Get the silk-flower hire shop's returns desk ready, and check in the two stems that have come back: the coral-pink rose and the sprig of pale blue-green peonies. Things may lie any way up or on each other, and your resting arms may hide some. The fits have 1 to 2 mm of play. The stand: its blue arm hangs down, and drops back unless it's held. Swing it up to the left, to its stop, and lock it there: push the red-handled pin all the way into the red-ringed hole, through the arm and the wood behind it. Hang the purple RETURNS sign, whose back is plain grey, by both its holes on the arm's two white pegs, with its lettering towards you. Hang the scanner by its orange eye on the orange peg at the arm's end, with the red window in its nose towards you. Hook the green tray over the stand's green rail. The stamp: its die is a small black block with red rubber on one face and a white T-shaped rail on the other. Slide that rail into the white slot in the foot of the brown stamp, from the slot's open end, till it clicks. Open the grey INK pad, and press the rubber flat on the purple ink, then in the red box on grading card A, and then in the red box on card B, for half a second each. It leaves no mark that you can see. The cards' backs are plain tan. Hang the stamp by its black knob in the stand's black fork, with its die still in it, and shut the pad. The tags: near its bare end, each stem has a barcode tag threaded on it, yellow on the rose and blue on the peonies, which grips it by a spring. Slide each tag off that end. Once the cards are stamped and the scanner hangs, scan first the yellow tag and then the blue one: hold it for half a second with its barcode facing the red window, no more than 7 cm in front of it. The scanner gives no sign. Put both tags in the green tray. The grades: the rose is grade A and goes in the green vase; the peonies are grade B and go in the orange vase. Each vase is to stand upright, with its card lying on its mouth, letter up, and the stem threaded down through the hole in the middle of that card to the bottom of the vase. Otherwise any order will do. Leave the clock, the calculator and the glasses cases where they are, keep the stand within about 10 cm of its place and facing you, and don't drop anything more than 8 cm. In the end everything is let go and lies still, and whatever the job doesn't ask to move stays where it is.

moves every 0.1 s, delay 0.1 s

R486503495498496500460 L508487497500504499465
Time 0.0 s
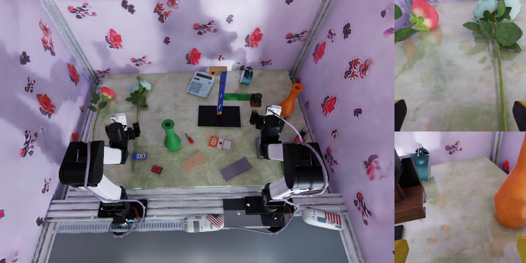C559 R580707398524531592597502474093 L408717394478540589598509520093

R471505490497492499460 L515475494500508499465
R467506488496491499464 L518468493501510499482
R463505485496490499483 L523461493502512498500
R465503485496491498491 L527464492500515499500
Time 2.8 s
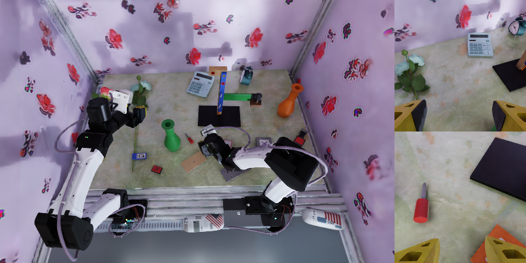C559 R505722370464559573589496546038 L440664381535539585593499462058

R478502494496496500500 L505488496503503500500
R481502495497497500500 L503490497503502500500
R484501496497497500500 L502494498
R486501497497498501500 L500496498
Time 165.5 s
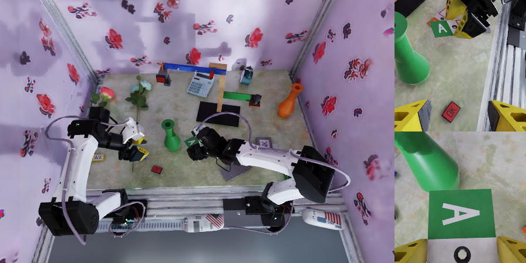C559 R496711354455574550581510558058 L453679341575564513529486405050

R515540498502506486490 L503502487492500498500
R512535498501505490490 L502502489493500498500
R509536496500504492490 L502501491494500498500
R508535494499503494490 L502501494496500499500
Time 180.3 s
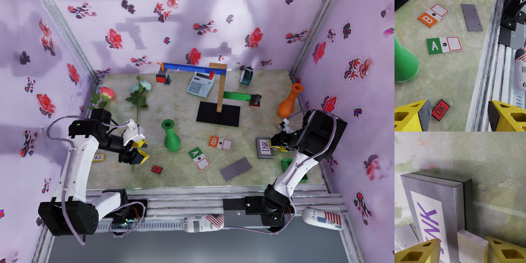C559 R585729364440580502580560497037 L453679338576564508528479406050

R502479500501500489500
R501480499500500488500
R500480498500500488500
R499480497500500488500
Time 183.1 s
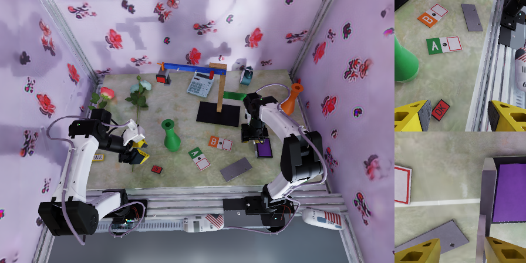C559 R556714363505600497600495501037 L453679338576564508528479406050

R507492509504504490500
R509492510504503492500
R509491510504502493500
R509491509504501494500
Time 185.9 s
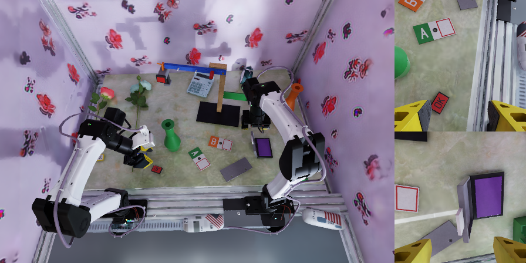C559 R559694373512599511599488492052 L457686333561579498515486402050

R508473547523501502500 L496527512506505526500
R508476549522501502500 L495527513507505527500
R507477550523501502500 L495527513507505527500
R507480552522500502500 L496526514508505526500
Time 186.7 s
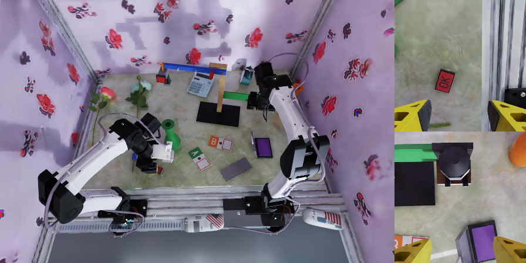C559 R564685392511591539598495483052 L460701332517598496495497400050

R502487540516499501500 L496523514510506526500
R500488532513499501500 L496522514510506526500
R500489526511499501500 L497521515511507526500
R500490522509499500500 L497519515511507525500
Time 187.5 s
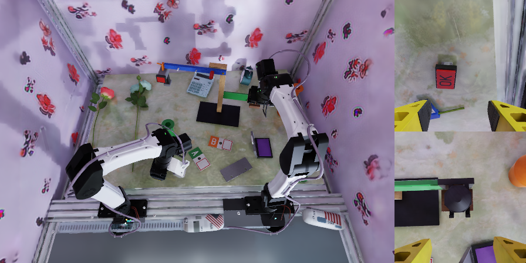C559 R565683399511588547598497483052 L460715332475597505477499403050

R499494513505499500500 L501507514509505515500
R499495508504499500500 L500505512508504513500
R500497504 L499504512508504512500
L500503512508504512500
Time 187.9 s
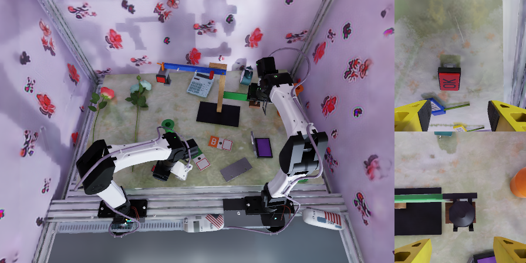C559 R565682403510585551599498483052 L461719332465593509472499404050

L500504511507505513500
R500501498 L499503511507504513500
R499501498 L497500510506503510500
R499501498 L496497510506502507500
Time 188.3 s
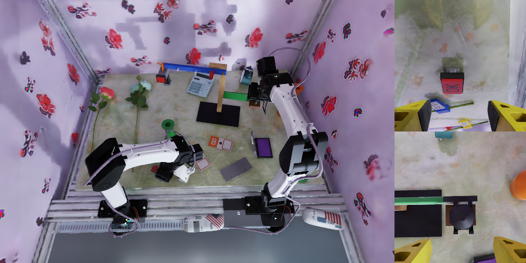C559 R565682403510585552599498483052 L462721333459590513468499405050

R500501498 L496496510505501506500
R500501498 L496496509505501506500
R500501498 L496496508504501506500
R500501498 L496496506503501505500
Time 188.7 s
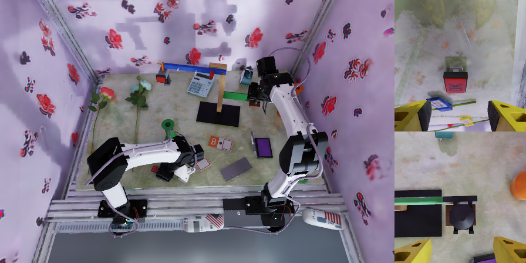C559 R565682403510585552599498483052 L462721334458589515468501405050

R500501498 L495497503502501505500
R499501498 L495497501500501504500
R500501498 L496498499
R500501498 L497499499
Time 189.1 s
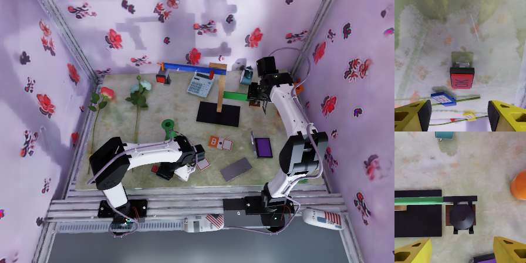C559 R565682403510585552599498483052 L461720335455587518467502406050

R500501498 L498499499
R500501498
R500501498
R500501498
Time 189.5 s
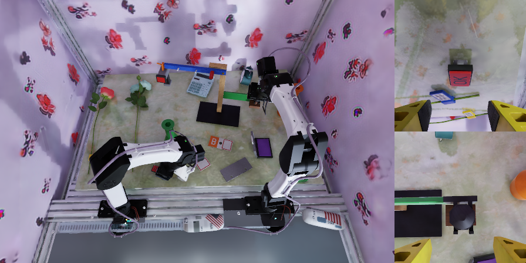C559 R565682403510585552599498483052 L461720335454587517467501406050

R500501498
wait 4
R500502501 L499503500
R500505502499501501500 L497506501
R501512507 L493513502
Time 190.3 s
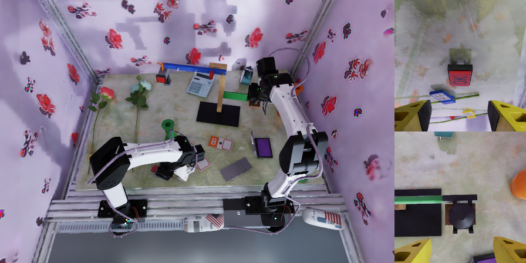C559 R565682403510585551599498483052 L461720335454587517467501406050

R502518511 L490519503500501500500
R502517511 L491519503
R501518514 L494519505502502498500
R500518517 L497519507502502497500
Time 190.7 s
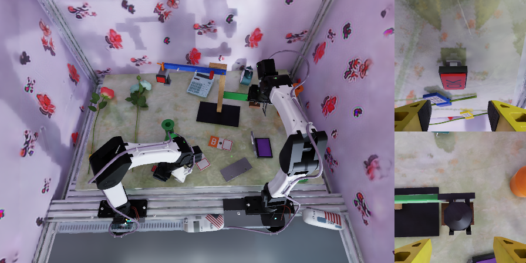C559 R566685403511586550598498483052 L457724335452586515467498406050

R500520517 L495520507502502497500
R500519516 L497516507503501497500
R499516514 L498515507503502497500
R499514514 L499514506503502497500
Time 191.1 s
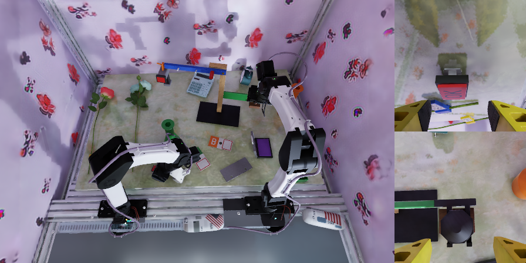C559 R566688405511586550598498482052 L456727335452586516467498406050

R499515514 L497515506502501498500
R499516513 L497514506502501498500
R499516512 L498513506502501498500
R498515511 L498513505502501498500
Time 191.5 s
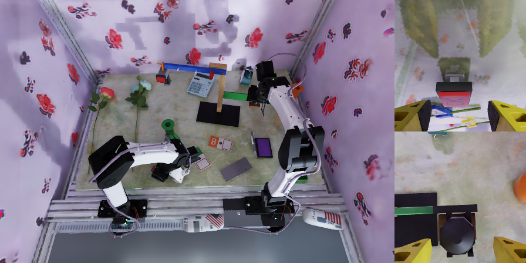C559 R567690407511586551598498482052 L455729336453587516466499406050

R498512510 L498511504
R498511509 L499509503
R498510509 L499508503
R498510508 L499508503
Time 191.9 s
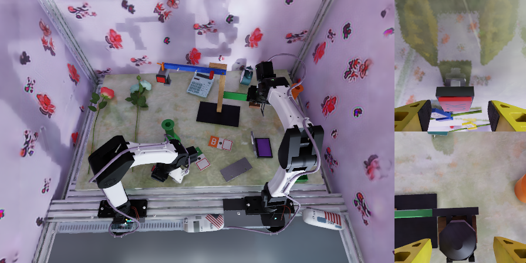C559 R567691407511585551598498481052 L454730336453587516466499406050

R498510508 L499507503
R498508507 L499506503
R498504505 L501503503
R499500503 L501502501
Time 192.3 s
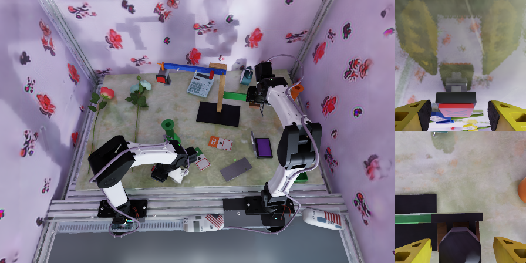C559 R566694409510586550598498482052 L454732337454587517466501406050

R500498501
hold
hold
hold
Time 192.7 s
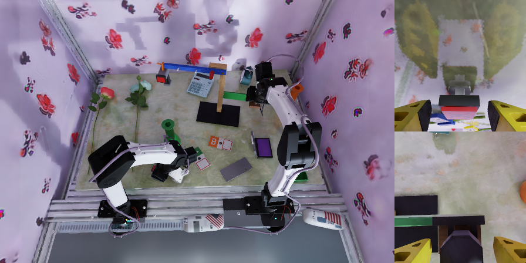C559 R566694409510586550598499483052 L454732337455587518466501406050

hold
R500499500500500500466 L500500499500500501468
R500499500500500501466 L499500499500500501468
R500499500500500500483 L499500500500500501484
R500499500500501500490 L499499500500499500490
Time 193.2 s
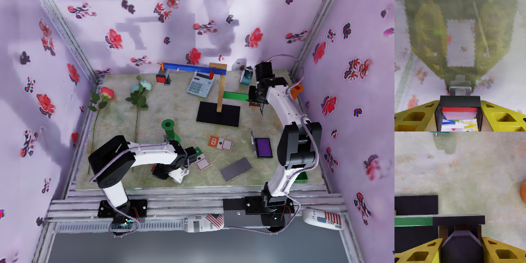C559 R566694409509586550598499483030 L454732337454587518466501406029

R500499500500501500490 L499499500500500500490
R500499500500500500490 L500499499500500500490
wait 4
R500498500
R500496500
R500493499
R500491499
R499490496
R499489494
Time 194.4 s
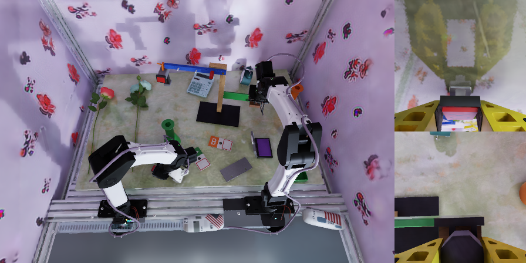C559 R566692410509585551598500483030 L454732337454587518466501406029

R498491489 L499495500
R497491485 L499491500
R497491480 L501479500501501499490
R497490475 L504467500502502497490
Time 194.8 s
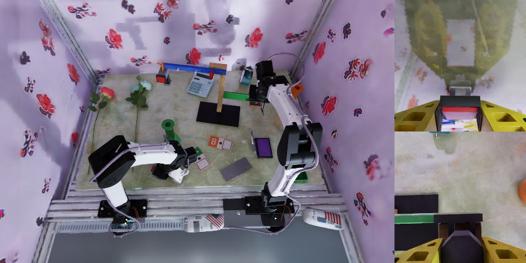C559 R566692408510586550598499483030 L453732337453587517466500406029

R496489468 L513461503505504491490
R494490465 L521460504509507487490
R492491464498504502490 L526466504511510484490
R491493464496506504490 L529472504512512482490
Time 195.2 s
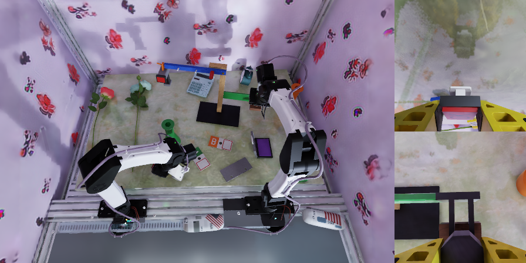C559 R565689401508586550599500484030 L458722337464590525462510408029

R489495467492510508490 L532475507514513480490
R488498469488513511490 L537478510515513477490
R485498471485516514490 L539480511516514476490
R481494476485517517490 L542480512517514475490
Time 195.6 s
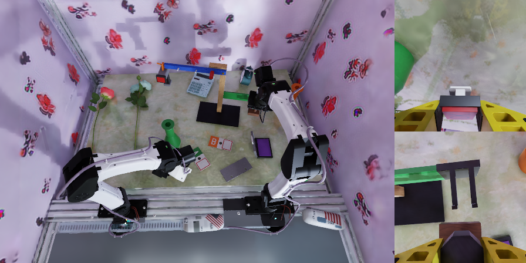C559 R562688394506590543596506474030 L464715337482591538455527415029

R479499477483518518490 L544478512518514474490
R478506474480518518490 L547476513518514472490
R478506472479518519490 L548474513518514472490
R477504472479518519490 L550471513519514471490
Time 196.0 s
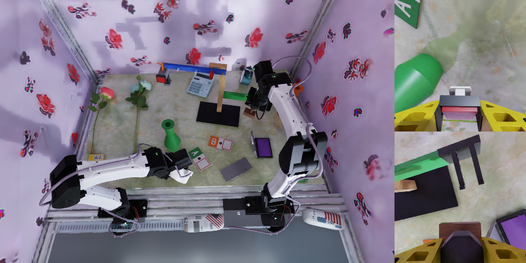C559 R558687391497595531589517457030 L471712338504587550451545425029

R477502473479518519490 L551468513519514470490
R477502473479518519490 L552465513519514469490
R478502473479518519490 L553462513520514468490
R478501472478518519490 L554459512520514467490
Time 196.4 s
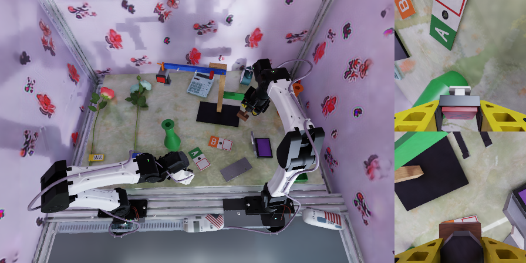C559 R552687388483597519577525441030 L480709339527577558453563438029

R478499473478518520490 L555456510520514466490
R478499474478519520490 L555452510520514465490
R479499474478519520490 L556448508520515464490
R479498474478519519490 L556444506520516463490
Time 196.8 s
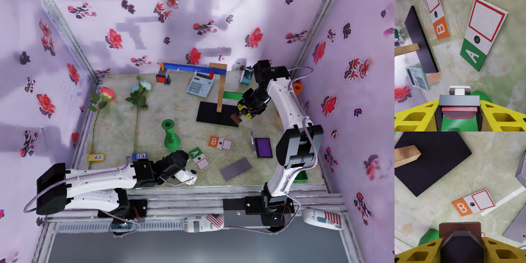C559 R546686384468594509562527426030 L489707341546562563459578453029

R479499474477519519490 L555441505520517462490
R479501473475519520490 L554439505520517461490
R479502471474519520490 L552439504520517462490
R478502470474518520490 L550438504520517462490
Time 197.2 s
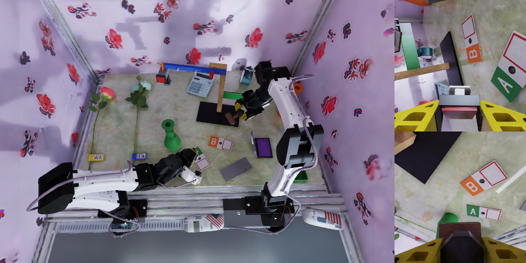C559 R541685381453588502544525414030 L499703342566542562472590468029

R478499471475518520490 L547434502521517461490
R478495472477518521490 L544431501521517460490
R484492479483514516490 L533434499518514466490
R488489484490510511490 L522437497515510471490
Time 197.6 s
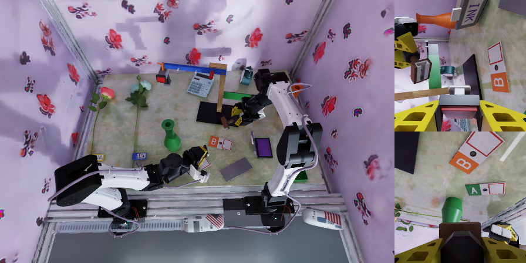C559 R536689375440579492528511405030 L510699344579523557486597480029

R487486485491511513490 L518438498515509472490
R484487481487514516490 L519445501514510473490
R486489481488511514490 L515454501512508478490
R485488483488512514490 L512453504511507480490
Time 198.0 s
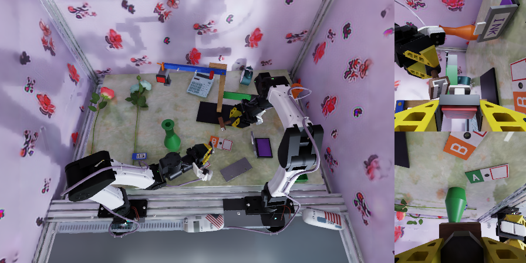C559 R533688373432573492517506402030 L514696345583512554496599485029

R486488485489512514490 L510448505511506480490
R487488484489511513490 L509452507511505481490
R489488486491509512490 L509454506510505483490
R490488488493507510490 L510454505510505483490
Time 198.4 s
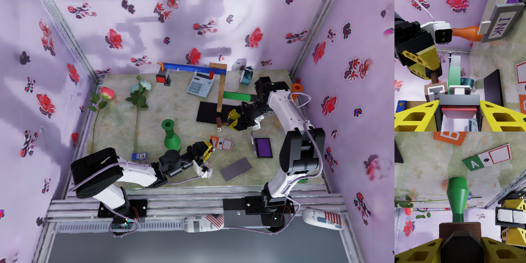C559 R531687371426566494508500400030 L514695348585508553499599487029

R491490487493506509490 L510453506510505483490
R492490488494504508490 L509454505510504484490
R494490488495503507490 L509456504509504485490
R495491488495502506490 L509455504509504485490
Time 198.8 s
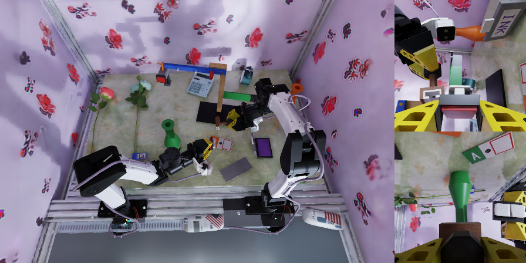C559 R530687371423563495504498400030 L514694350585507552500599487029

R495492487495501505490 L509456503509504485490
R496492487496501505490 L508458501509504486490
R497493489496501504490 L508460499509504486490
R498495492497501503490 L508460499509504486490
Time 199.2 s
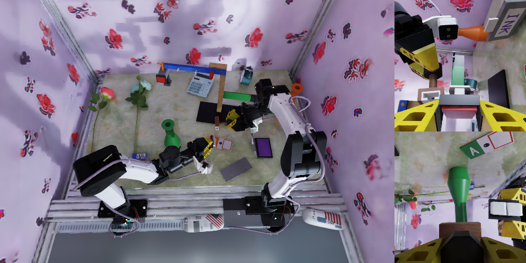C559 R529685370421561495503496400030 L514693351585506552501599487029

R499498495497500501490 L507460500509503486490
R499501496 L507459500509503486490
R500501497 L506461500509503486490
R500501497 L503467499507502488490
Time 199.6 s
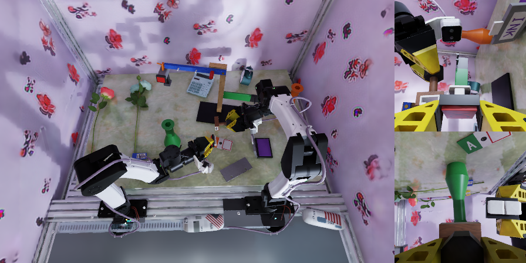C559 R528684369420559495503495400030 L516689351586500550505599490029

R501501498 L501476499506501491490
L500483499504500494490
L500487500503500495490
L500492500502500497490
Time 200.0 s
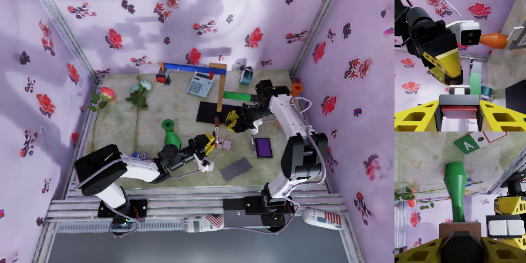C559 R529684368420559494503493400030 L516684351587493549512599494029

L500496500
hold
hold
L500502500
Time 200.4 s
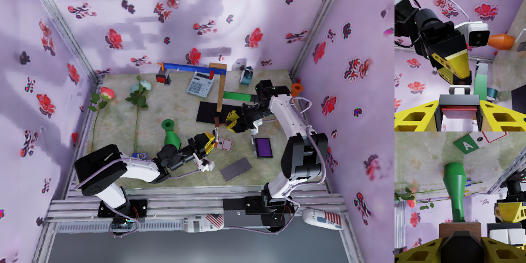C559 R529684368420559494503493400030 L516683351587490549514599496029

L500502500
L500503500
L500502500
L500502500
L500502500
L500502500
L500502500
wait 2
L500502501
L499502502
L499502504499499502490
L499502506
L500502507
L500502507
L500502504
L501504502
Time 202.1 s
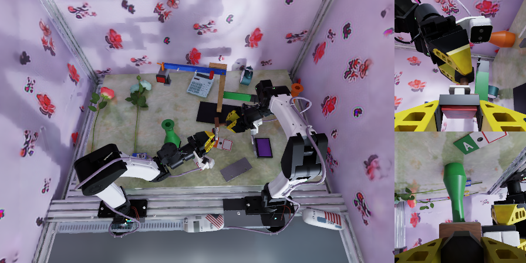C559 R529684368420560494503493400030 L516682353586490550514599496029

L501505501498500503490
L501505501498500502490
L501504501
L500503500
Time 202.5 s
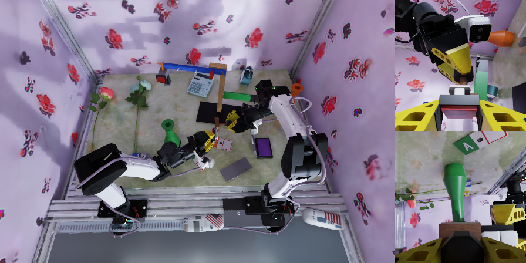C559 R529685368420560494503493400030 L516682353586491550513599495029

L500503500
hold
hold
hold
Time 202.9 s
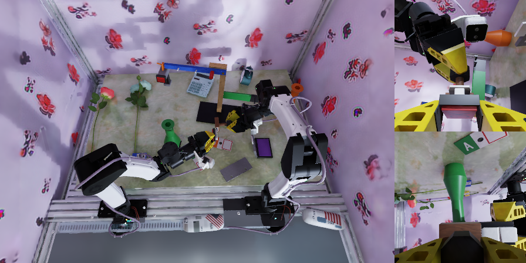C559 R529684368420560494503494400030 L516683353586493550511599495029

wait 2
L500499501
L500498502
L500498503
L500499503
L500499502
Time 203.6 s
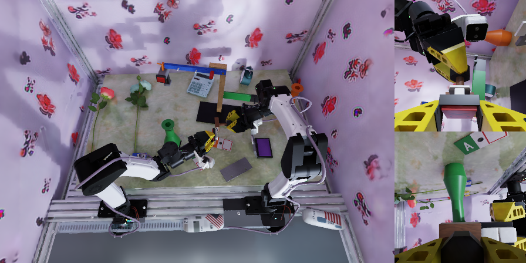C559 R529684368420560494503494400030 L516683354586493551512599495029

hold
hold
hold
L501501501
L500502501500501499490
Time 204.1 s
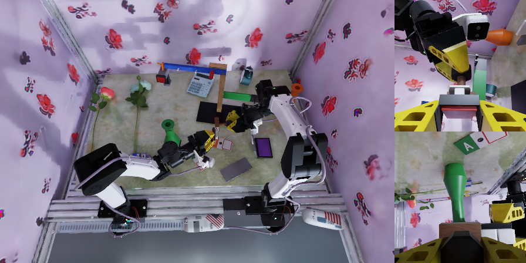C559 R529684368420560494503493400030 L516683354586492551512599495029

hold
hold
hold
hold
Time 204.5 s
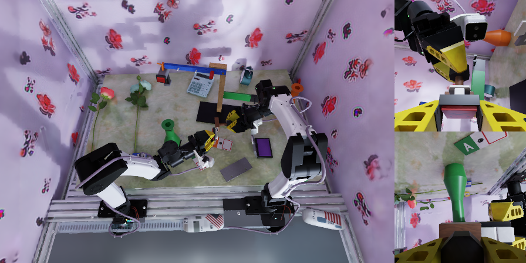C559 R529685368420560494503493400030 L516684354586493550511599494029

hold
hold
L499498500
hold
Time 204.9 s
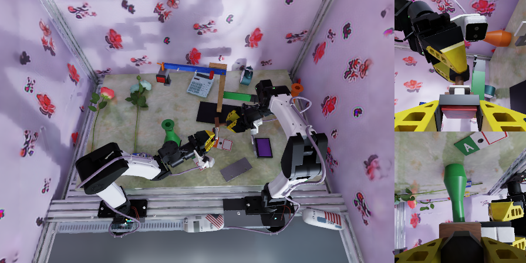C559 R529685368420560494503493400030 L516684354586493550512599494029

hold
hold
hold
hold
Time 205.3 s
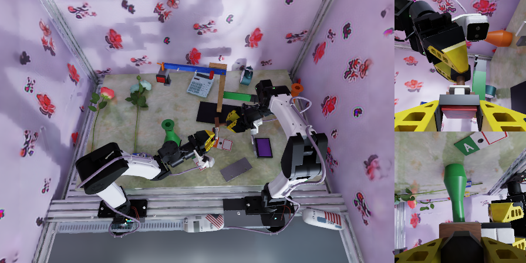C559 R529685368420560494503493400030 L516683354586492550512599494029

hold
L500500501
L500500502
L500500503
L500501505500499499490
L501501507
L500501510
L500500512
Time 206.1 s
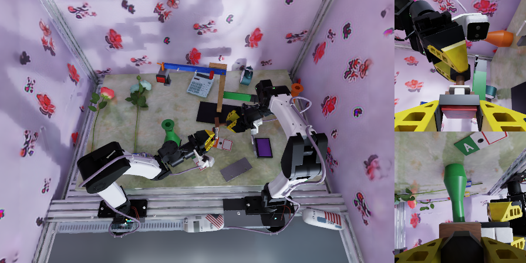C559 R529685368420560494503493400030 L516684355587491549513599495029

L501500510
L501500511
L501500512
L501500511
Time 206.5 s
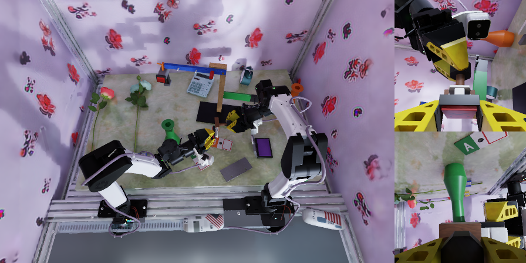C559 R529685368420560494503493400030 L516684357587491549514599495029

L501500511
L501501511
L501501511
L501501511
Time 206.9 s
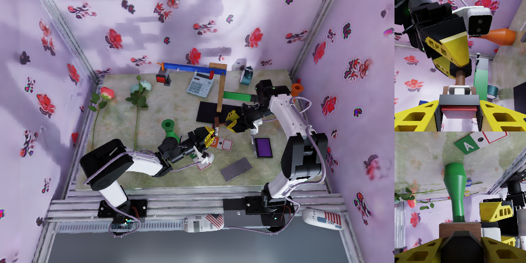C559 R529684368420560494503493400030 L516684359587490549514599495029

L501501512
L501501511
L501501513
L501501513
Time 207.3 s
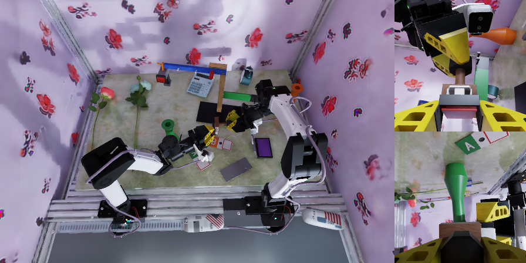C559 R529684369420560494503494400030 L516684360587490548514599495029

L501501514
L501501513
L500501510
L500501508
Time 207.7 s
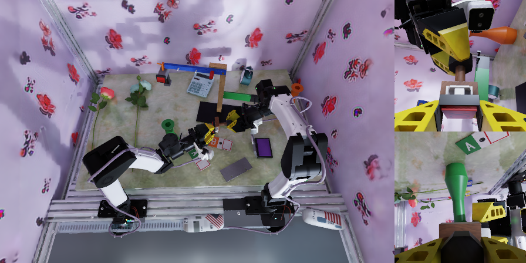C559 R529684369420560495502494400030 L517684362587490548514599495029

L500501508
L500501508
L500501508
L500501506
L500501504
